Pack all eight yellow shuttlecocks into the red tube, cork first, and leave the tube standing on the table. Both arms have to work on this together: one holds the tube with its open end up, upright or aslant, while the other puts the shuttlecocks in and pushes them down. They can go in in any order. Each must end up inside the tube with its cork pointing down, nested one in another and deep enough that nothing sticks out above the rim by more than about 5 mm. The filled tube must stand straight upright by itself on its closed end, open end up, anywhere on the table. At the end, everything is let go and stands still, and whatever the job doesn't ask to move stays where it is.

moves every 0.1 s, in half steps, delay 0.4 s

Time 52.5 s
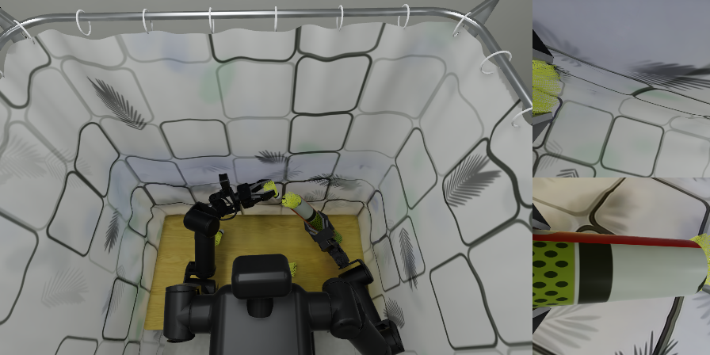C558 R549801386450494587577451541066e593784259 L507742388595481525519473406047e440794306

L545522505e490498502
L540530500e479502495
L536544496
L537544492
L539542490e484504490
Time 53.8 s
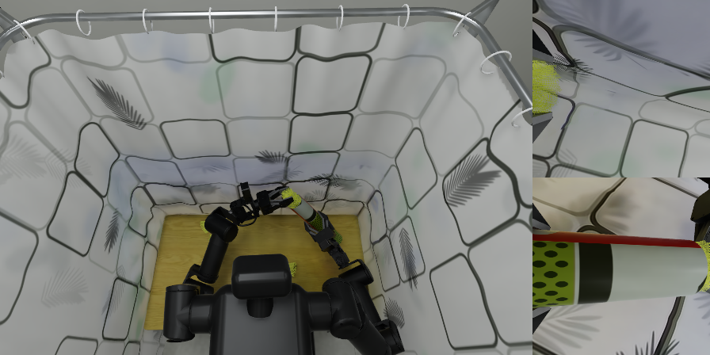C558 R549801386450495587577451541066e593784259 L525757388595481525520474405047e437795303

L502504500498500502535e491496506
L500502500500500500528
L502500498500500500509
hold
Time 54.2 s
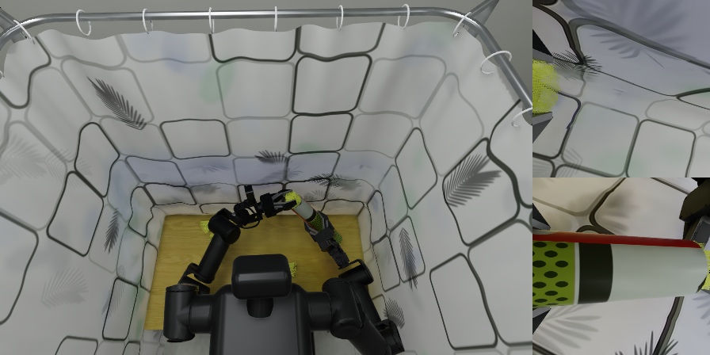C558 R549801386450494587577451541066e593784259 L528760387595481525520474406047e433794304

hold
hold
hold
L476506488
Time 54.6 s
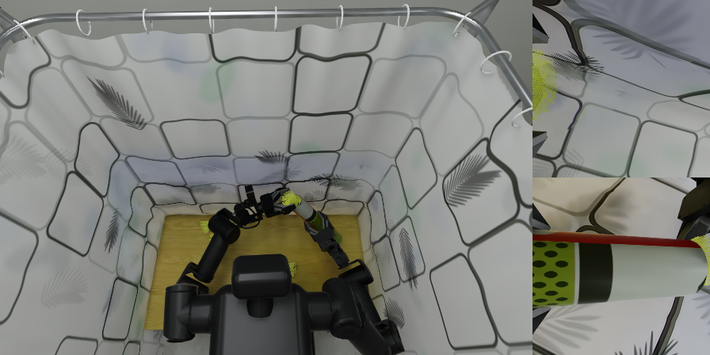C558 R549801386450494587577451541066e593784259 L528761387595482525520473406080e432794304

L456512477
L452516477
L473510486e456494491
L478508489e457490497
L478510487
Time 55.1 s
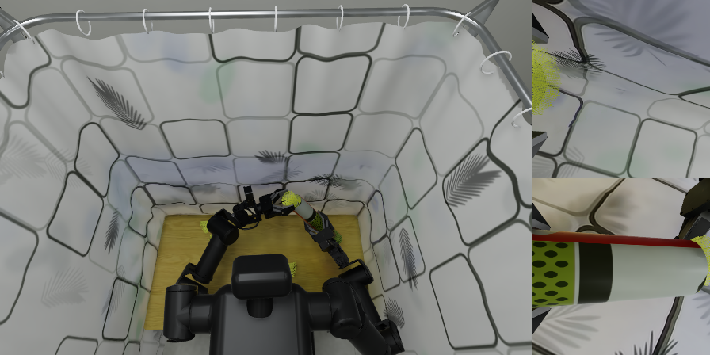C558 R549801386450494587577451541066e593784259 L526762386595482525520473406080e430794303

L478508487
L480506491
L483504493
L487504494
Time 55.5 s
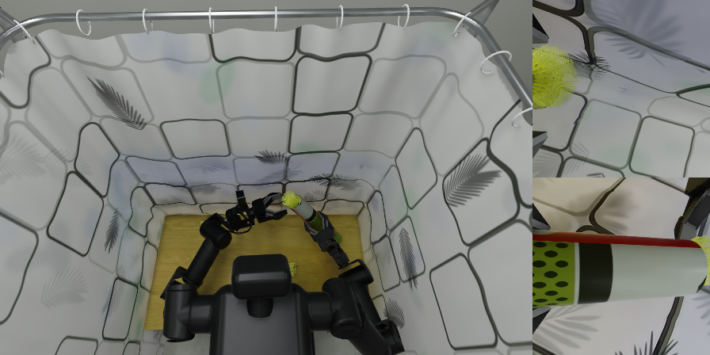C558 R549801386450494587577451541066e593784259 L519764383595482525520473406080e422794299

L489502494
L489502496e484494499
L489502496e482494499
L491504495
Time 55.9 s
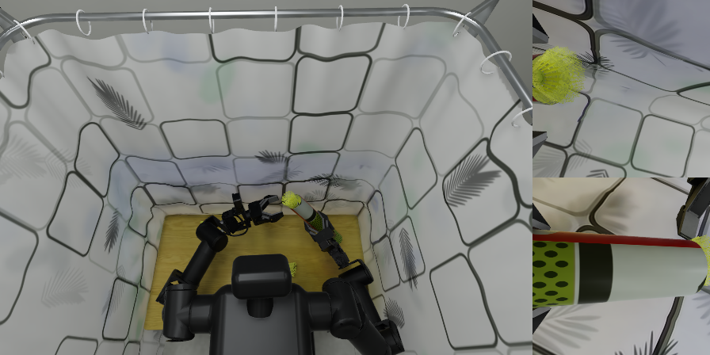C558 R549801386450494587577451541066e593784259 L516765381595482525520473406080e419794297

L493502495
L496502499
hold
hold
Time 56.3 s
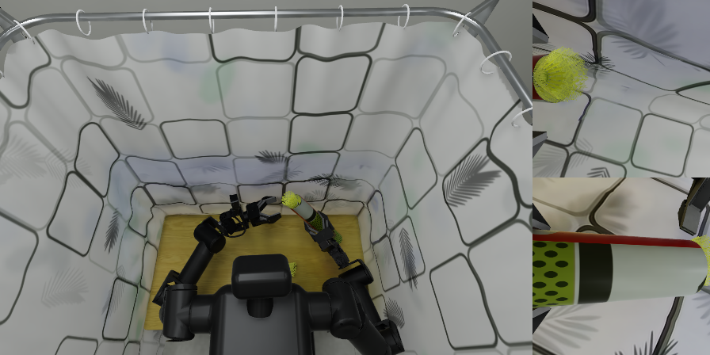C558 R549801386450494587577451541066e593784259 L514765380595482525520473406080e416793296

hold
L509506494500504502500e501500504
L537524476502512512500e506498513
L573552450502524524500e514498526
L601574421504534536500e522496537
L610596402505540546500e528492546
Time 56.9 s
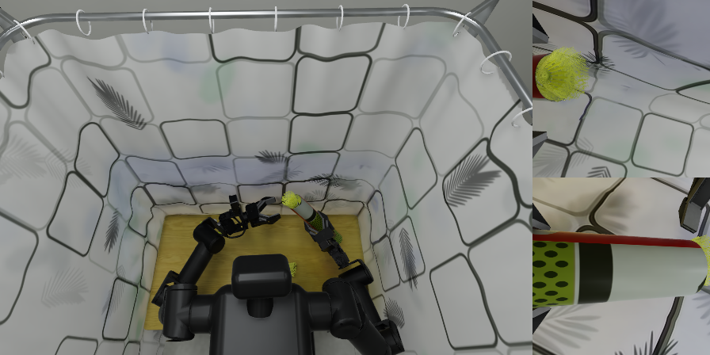C558 R549801386450494587577451541066e593784259 L514766379595482525519473406080e416793296

L604616388507544554500e531488554
L583632384510544561500e533484557
L553644388515542569500e536480559
L521644405519540570500e536476559
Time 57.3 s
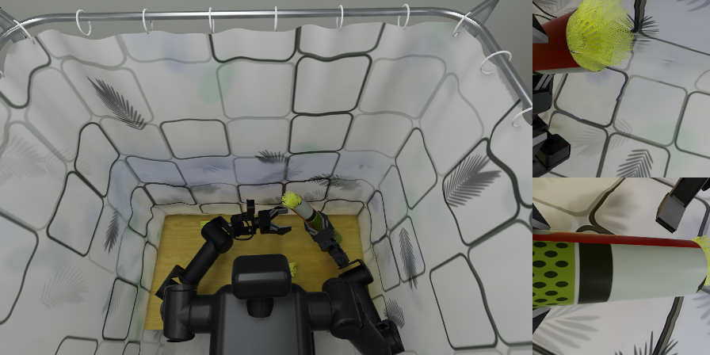C558 R549801386450494587577451541066e593784259 L528778368600502507508478403080e419792301

L492636426521534570500e534472559
L466624453525526567500e531470556
L450604478526520563500e528470548
L443582497527514554500e525472541
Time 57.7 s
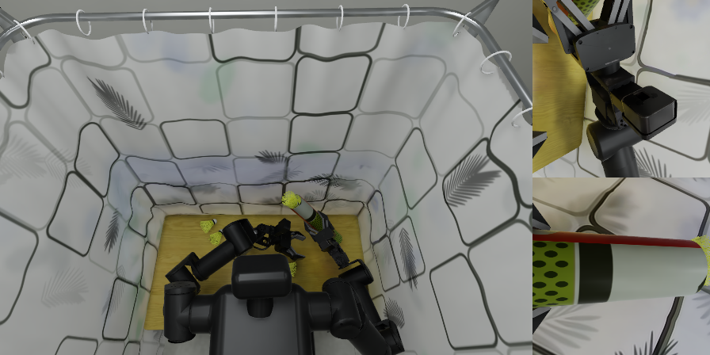C558 R549801386450494587577451541066e593784259 L542806346587547481487485402080e425789312

L448560506525508543500e518476534
L457540509519506531500e512480524
L473520508511504518500e508488515
L490508504503502508500e503494508
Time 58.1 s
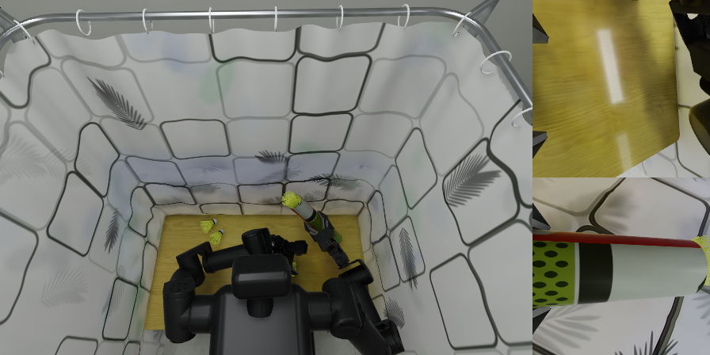C558 R549801386450494587577451541066e593784259 L534830339553583481477493403080e431784322

hold
hold
hold
hold
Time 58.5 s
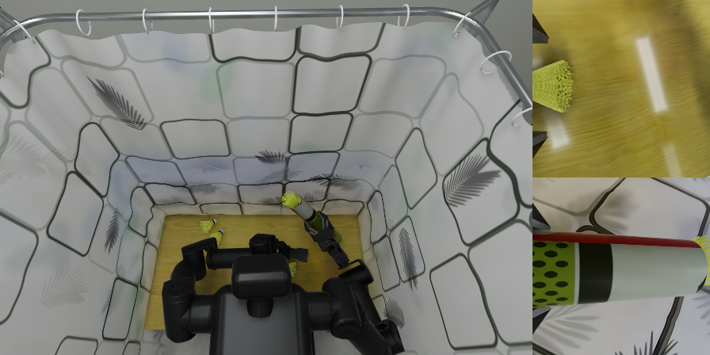C558 R549801386450494587577451541066e593784259 L527837340535593489474499403080e433781326

L504520501
L508538501501500504500
L512554496
L519558493
L515552492
L511542490
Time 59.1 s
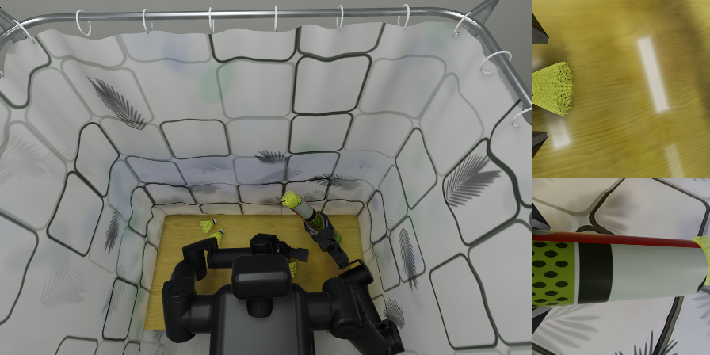C558 R549801386450494587577451541066e593784259 L527840341534593490474499403080e434781326

L505522495498500500460
L502508498498500500460
L502500500500500500460
L502500500500500500477
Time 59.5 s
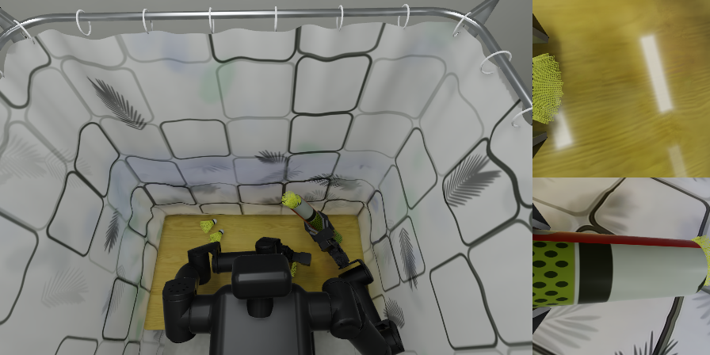C558 R549801386450494587577451541066e593784259 L530850340533594490474499403080e438783323

L502500500500500500481
L500500500500500500481
L500500500500500500481
L494460503499500494490
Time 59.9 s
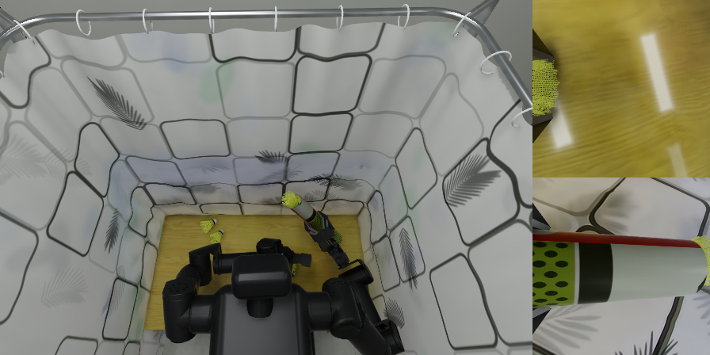C558 R549801386450494587577451541066e593784259 L531852339533594489474498403047e438784322

L487420506498498488490
L483404519498496474490
L483410523494496464490
L476412528492492463490
L477404532492492463490
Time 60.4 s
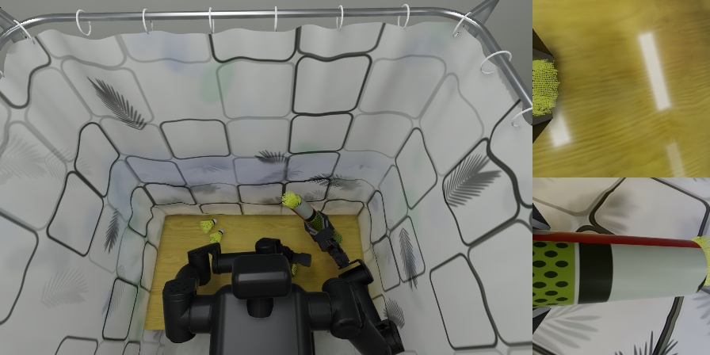C558 R549801386450494587577451541066e593784259 L530847339535593488474498403047e436784322

L475400536494492462490
L474398541494490462490
L472396543492490463490
L471396547492490463490
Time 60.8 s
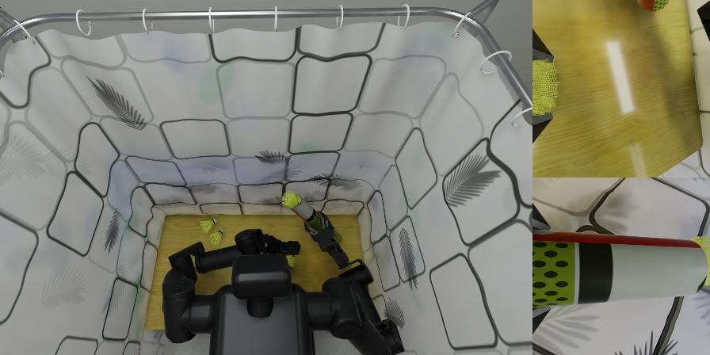C558 R549801386450494587577451541066e593784259 L527828343556581486477499403047e422783320

L472396551494490462490
L472398551494488462490
L472400551494488462490
L471404549492488463490
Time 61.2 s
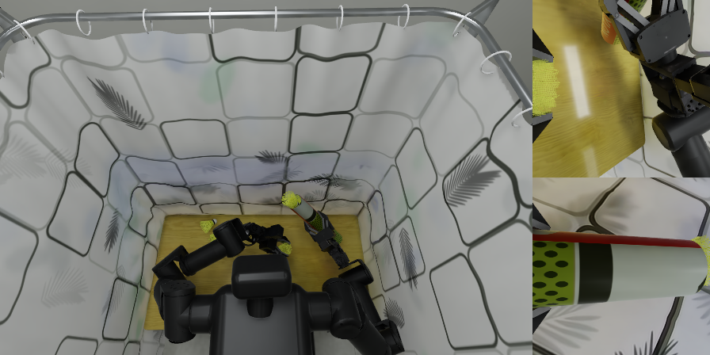C558 R549801386450494587577451541066e593784259 L523810350574565485481499402047e413783314

L473408549492488463490
L475410548492488463490
L477414548492488463490
L479418546494488462490
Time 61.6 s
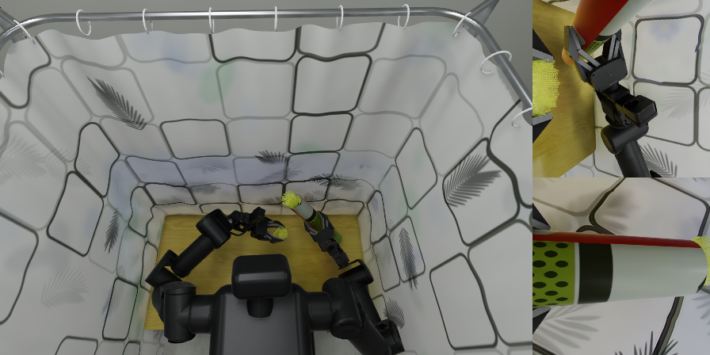C558 R549801386450494587577451541066e593784259 L517787360591539488488498401047e410785309

L481424544494488462490
L480428542492488463490
L482434539492488463490
L486440539494488462490
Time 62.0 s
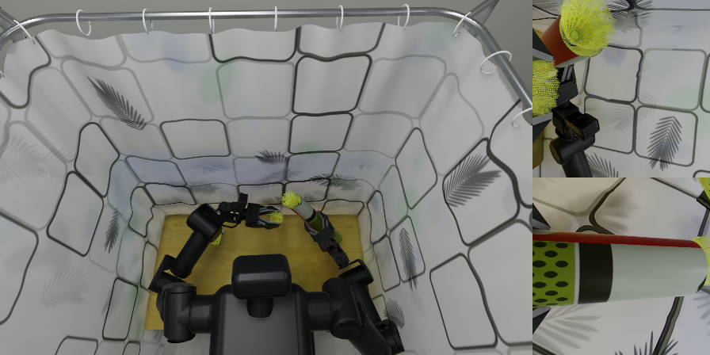C558 R549801386450494587577451541066e593784259 L513768369599513494495495400047e413788307

L489448534492488463490e525512490
L489452532492488465490e518508489
L492464526493488467490
L496466523494488462490
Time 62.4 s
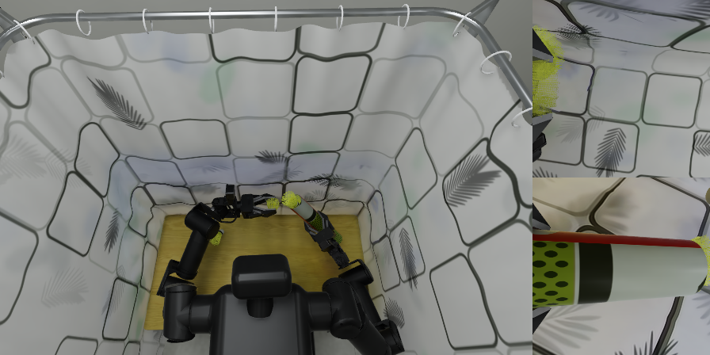C558 R549801386450494587577451541066e593784259 L509754377599486502500491400047e420791305

L497476521494488462490e531514479
L499482518492486463490e522510482
L503498508495494481490
L506504501497500494490
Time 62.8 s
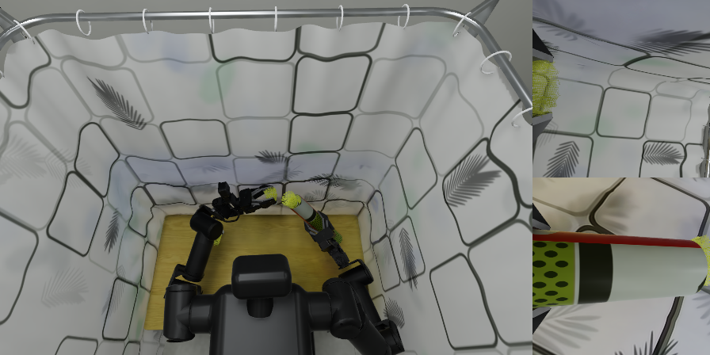C558 R549801386450494587577451541066e593784259 L508744383592462511506486401047e426794302

hold
hold
hold
hold
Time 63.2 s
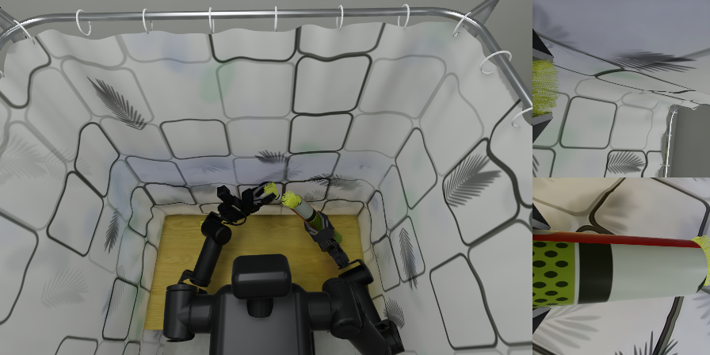C558 R549801386450494587577451541066e593784259 L507741385582445518509481402047e431796299

L516506512
L532514525
L540524520e502490528
L538532512e492490524
L539544504
L540544498
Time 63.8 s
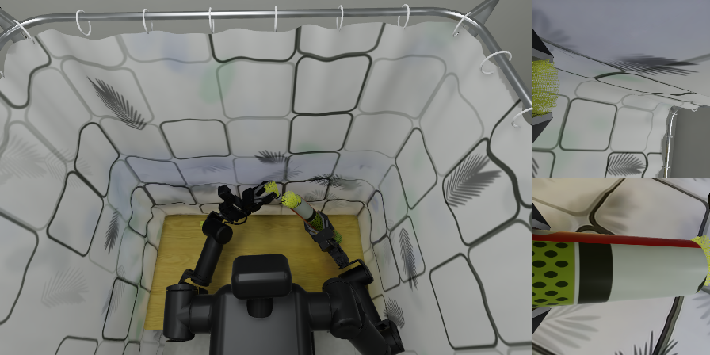C558 R549801386450494587577451541066e593784259 L509742387581445519509481402047e432795301

L539540492e501498508
L539540490e496496511
L541544489
L541542491
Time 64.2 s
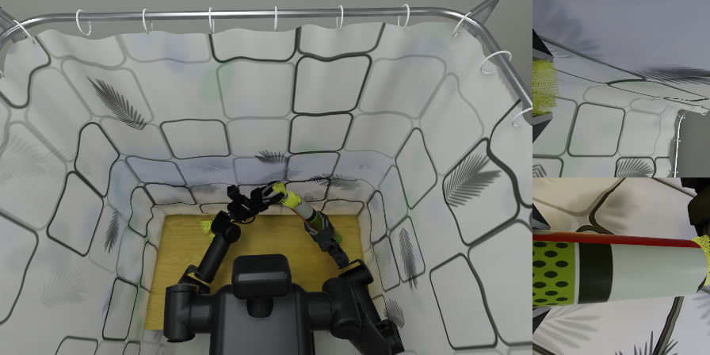C558 R549801386450494587577451541066e593784259 L516748390581445519509481402047e434794304

L531532493e502494512
L521528495e488492516
L514524496
L512518496
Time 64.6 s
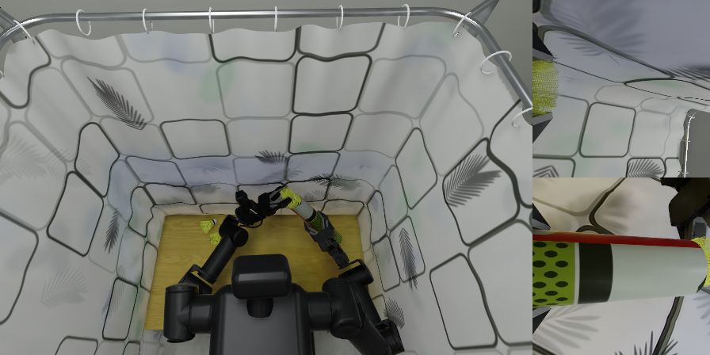C558 R549801386450494587577451541066e593784259 L524755388581445518509481402047e435794306

L506510499500500500534
L504506499500500500534e491496507
L502504498498500502527e487496508
L502504498500502502509
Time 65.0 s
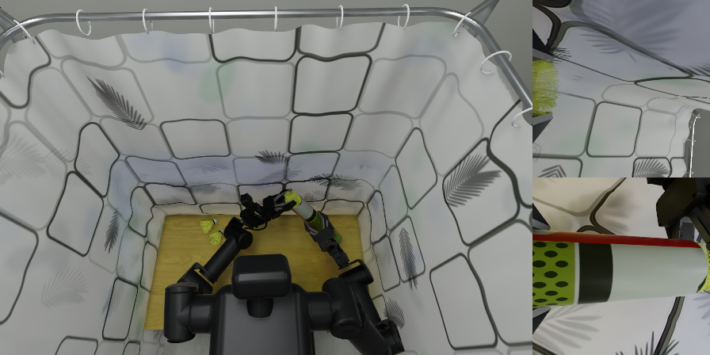C558 R549801386450495587577451541066e593784259 L528759387581444518509481402047e436793307

hold
hold
hold
hold
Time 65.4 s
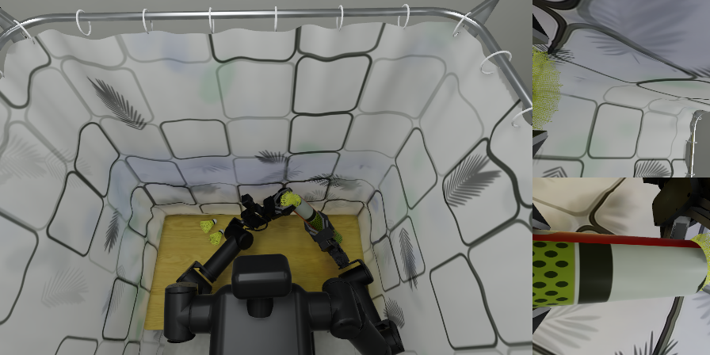C558 R549801386450494587577451541066e593784259 L528761387581445519509480402079e435793308

L480508491
L467516483
L465520481
L480510489e467496497
L483508493e468494503
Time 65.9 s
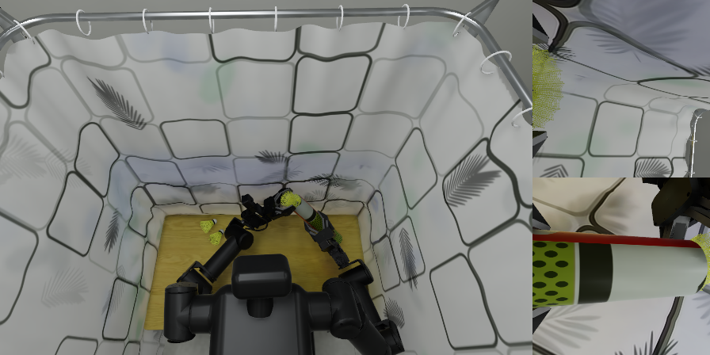C558 R549801386450494587577451541066e593784259 L528761387581444518508481402080e434793308

L486510490
L486510488
L488508490
L489508492
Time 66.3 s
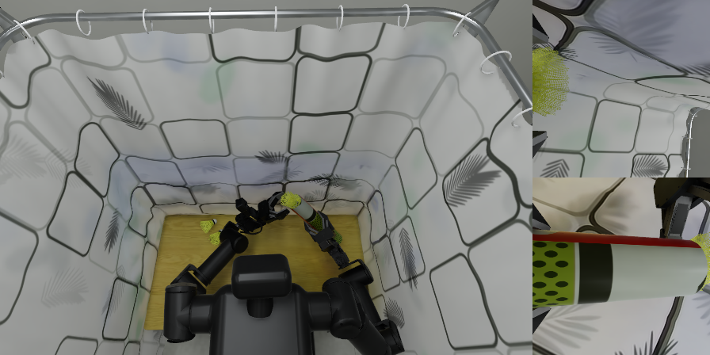C558 R549801386450494587577451541066e593784259 L522763385581444519509480402080e430793306

L489506494
L491504493e480494501
L491504495e480494503
L495506493
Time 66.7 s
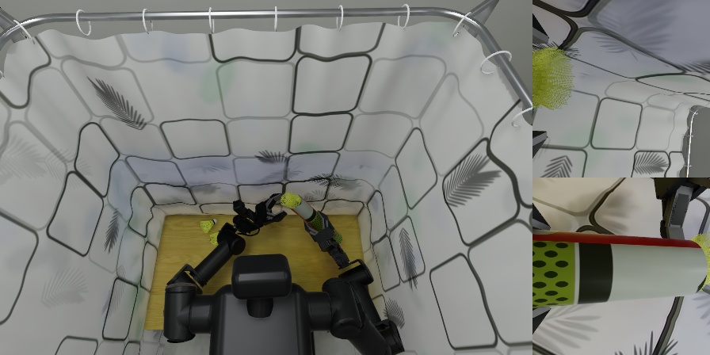C558 R549801386450494587577451541066e593784259 L520765383581445518509481402080e426793305

L495504495
L497502496
hold
hold
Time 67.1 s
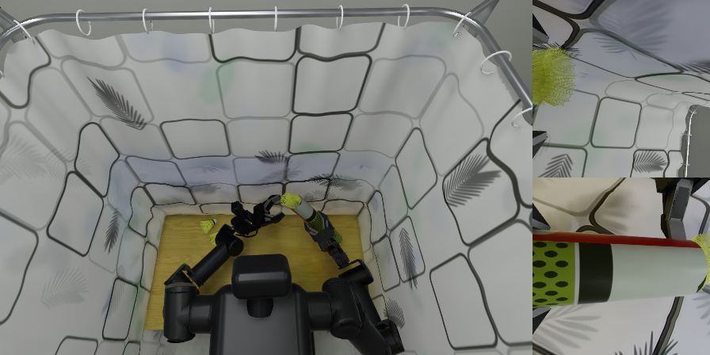C558 R549801386450494587577451541066e593784259 L518766382581444518509481402080e423792305

hold
L505502493500502502500e496500499
L517512477502506510500e493500495
L534528456503512518500e489500492
L546542434504518526500e484500488
L555560414505524534500e482500487
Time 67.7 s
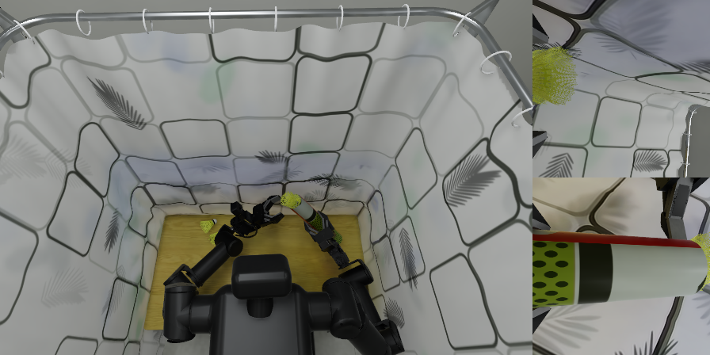C558 R549801386450494587577451541066e593784259 L517766382581445518509481402080e423792305

L555576398507526541500e477500483
L549592385508528547500e475498480
L537606379510528553500e472498478
L521618379513526557500e470496476
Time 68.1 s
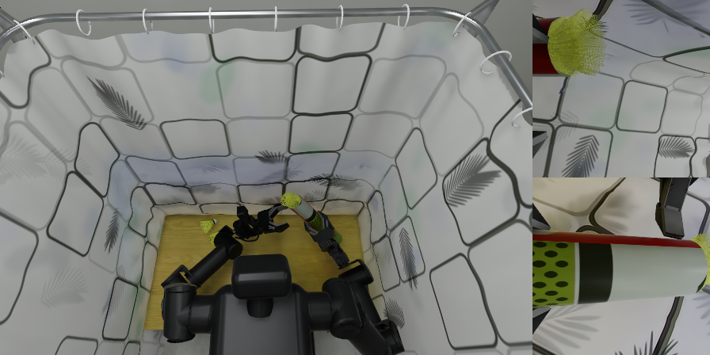C558 R549801386450494587577451541066e593784259 L525773371590457508501485401080e420792303

L502624384513524559500e468496477
L483626395514520561500e468494475
L464622411518514560500e467492473
L446612428519508558500e465490473
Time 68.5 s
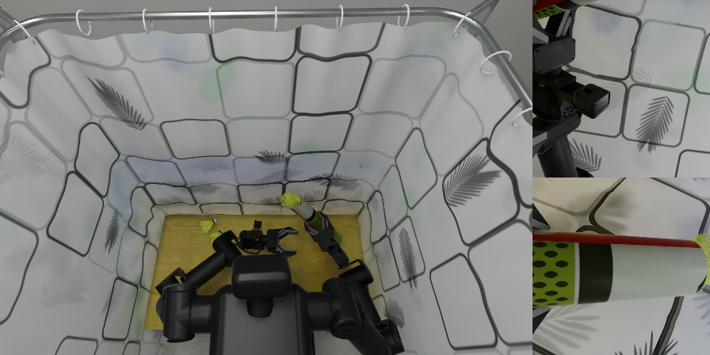C558 R549801386450494587577451541066e593784259 L534793348599493487487489401080e415792299

L432600444519504556500e465490473
L425582463520500551500e468488475
L420560478522494547500e470488476
L418542491521490541500e470488476
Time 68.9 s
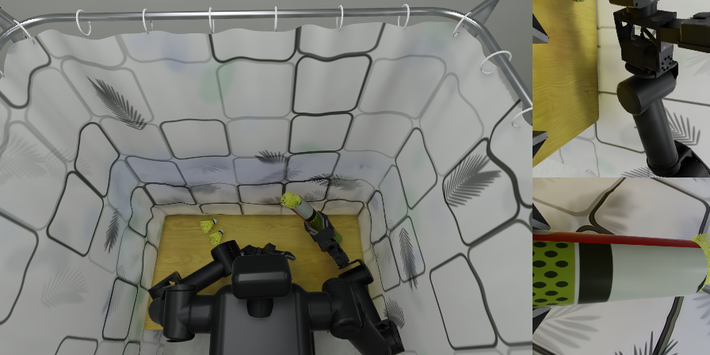C558 R549801386450494587577451541066e593784259 L531817331592532478479493402080e409791295

L421524500520488535500e474488478
L426512508519486531500e477488481
L435500508516486526500e479488485
L443494509513486518500e482490487
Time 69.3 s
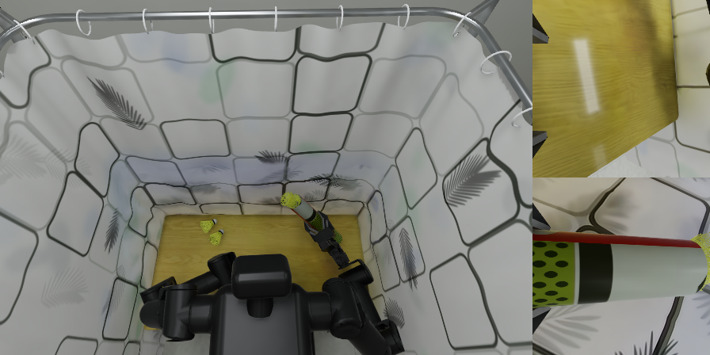C558 R549801386450494587577451541066e593784259 L513836323570571489482501402080e402788289

L453492508510488515500e484490486
L465492508508490511500e491494491
L482494501505494505500e495496495
L492498501e495498497
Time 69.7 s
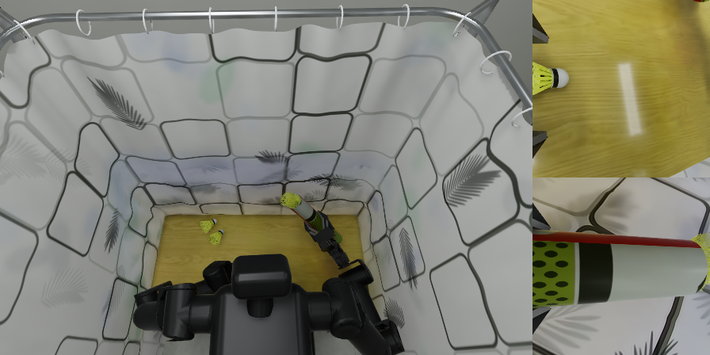C558 R549801386450494587577451541066e593784259 L498838326553584505491512401080e397786286

hold
hold
hold
hold
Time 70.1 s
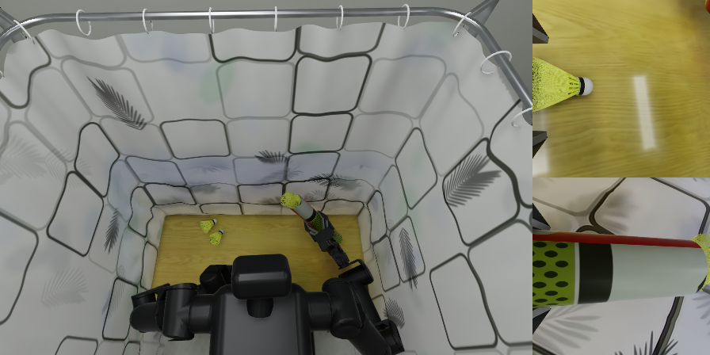C558 R549801386450494587577451541066e593784259 L492837327548587513496517401080e395785284

L499520508501500504500
L502538514503502508500
L506554513503502506500
L508558511
L503554508
L502542510
L501522506500500500460
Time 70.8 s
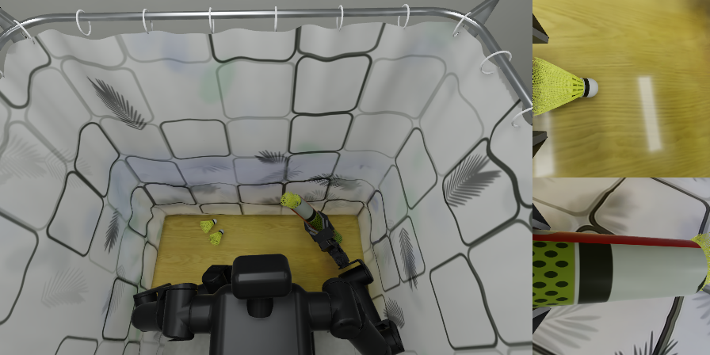C558 R549801386450494587577451541066e593784259 L492842329545588514495518402080e397785285

L500508502500500500460
L502502502500500498460
L502502502500500498477
L500500502500500500478
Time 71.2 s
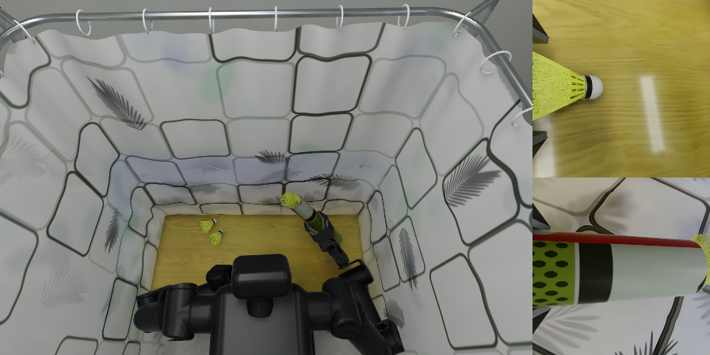C558 R549801386450494587577451541066e593784259 L493850330545588514495518402080e398787284

L500500500500500500478
L500500500500500500478
L498456498502504500490
L494410499506508499490
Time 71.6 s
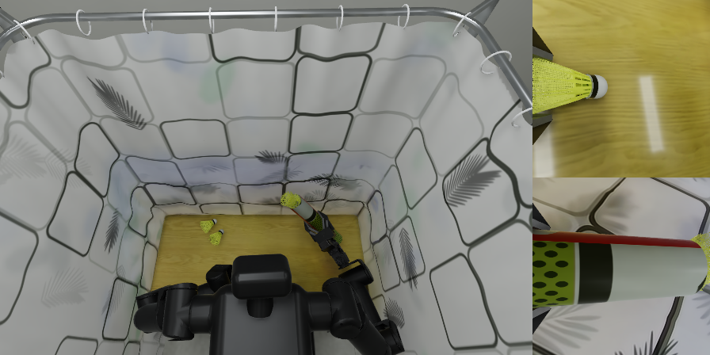C558 R549801386450494587577451541066e593784259 L493851330545588514495518402051e398787284

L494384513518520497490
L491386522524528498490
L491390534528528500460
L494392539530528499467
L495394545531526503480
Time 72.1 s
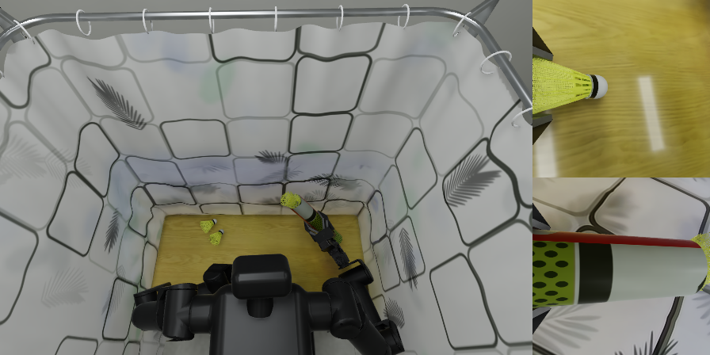C558 R549801386450494587577451541066e593784259 L492840330546588514490521403048e395784287

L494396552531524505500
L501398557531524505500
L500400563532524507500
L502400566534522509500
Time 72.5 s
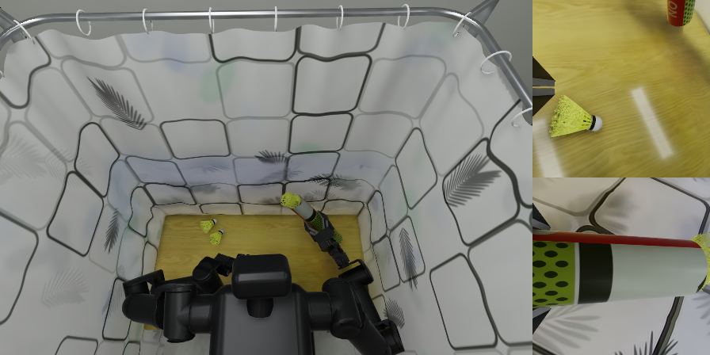C558 R549801386450494587577451541066e593784259 L490819337549585521472538412001e388775295

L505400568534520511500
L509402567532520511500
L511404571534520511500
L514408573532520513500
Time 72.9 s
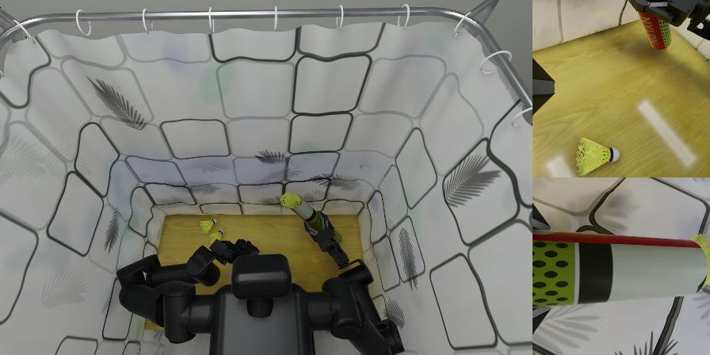C558 R549801386450494587577451541066e593784259 L490800347549582530456553428000e386768305

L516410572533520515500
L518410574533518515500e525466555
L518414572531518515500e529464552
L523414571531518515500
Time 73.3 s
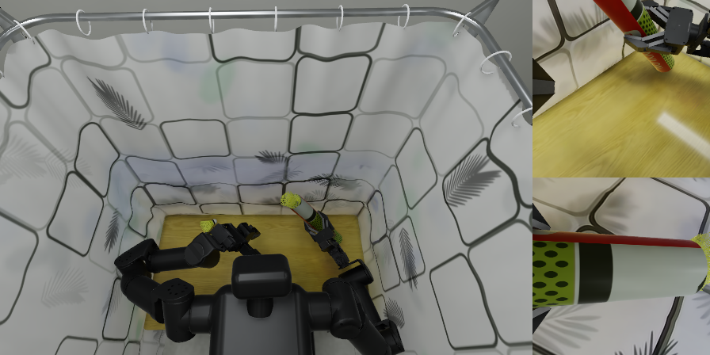C558 R549801386450494587577451541066e593784259 L492781360548578540441562448000e388761316

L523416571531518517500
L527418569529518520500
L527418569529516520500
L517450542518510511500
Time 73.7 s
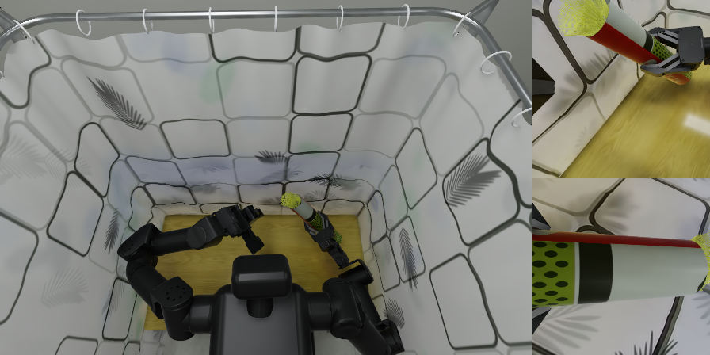C558 R549801386450494587577451541066e593784259 L496765374546574550428564471000e393753327

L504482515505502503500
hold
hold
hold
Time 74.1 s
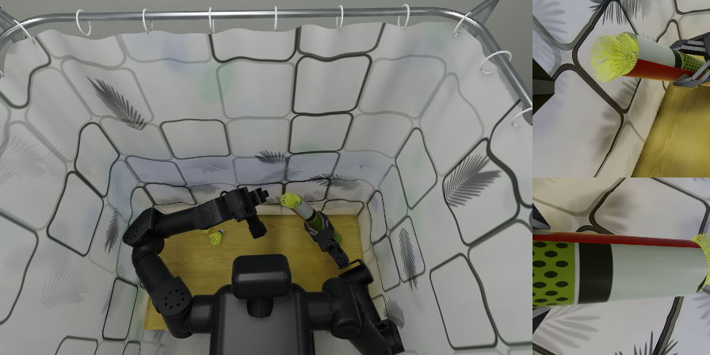C558 R549801386450494587577451541066e593784259 L500751386543569558419558491000e399744336

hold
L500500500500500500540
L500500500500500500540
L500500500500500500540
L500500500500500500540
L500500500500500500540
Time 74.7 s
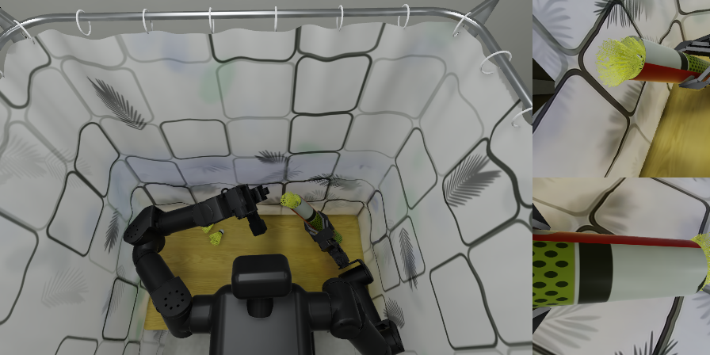C558 R549801386450494587577451541066e593784259 L501749388543568559418557493000e400742337

L500500500500500500528
L500500500500500500512
hold
hold
